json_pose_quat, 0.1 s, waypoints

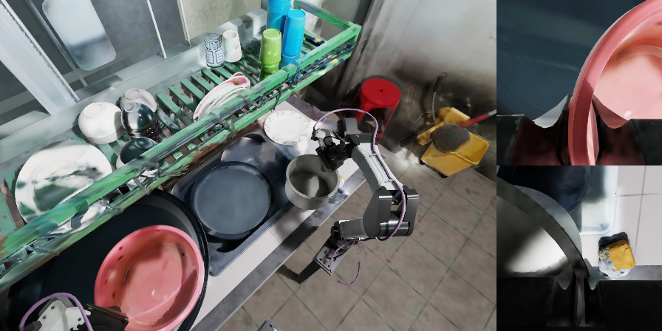R 213 -395 127, 46 -3 -89, -14 -99 -3, 4. L 322 392 285, 75 -9 -66, 10 -97 24, 19. Camera 72 188 966, 37 -39 -84, -73 -68 0
{"right": {"position": [0.213, -0.395, 0.127], "rotation": [0.001, -0.969, 0.070, -0.237], "gripper": 0.004}, "left": {"position": [0.322, 0.392, 0.285], "rotation": [0.089, 0.907, 0.093, 0.402], "gripper": 0.019}}

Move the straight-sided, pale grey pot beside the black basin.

{"right": {"position": [0.205, -0.352, 0.103], "rotation": [0.002, -0.966, 0.050, -0.252], "gripper": 0.000}, "left": {"rotation": [0.093, 0.907, 0.087, 0.400], "gripper": 0.000}}
